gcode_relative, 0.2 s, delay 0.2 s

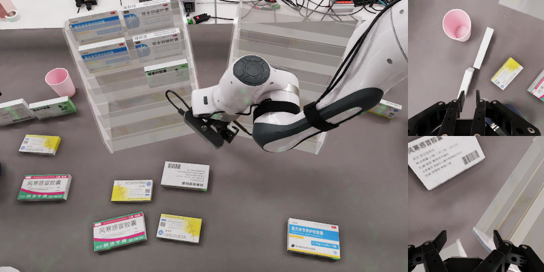R 451 16 54, 22 27 -94, 58 74 34, 88. L 524 634 169, 4 1 -100, -82 -57 -3, 26. Camera -23 2 799, 52 3 -86, 0 -100 -4

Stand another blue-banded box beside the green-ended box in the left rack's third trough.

T1 G91 G1 X0.0 Y0.0 Z0.0 A0.0 B0.0 C0.0 S88.6
T2 G91 G1 X2.0 Y8.1 Z-5.9 A-0.2 B0.2 C-2.7 S25.8
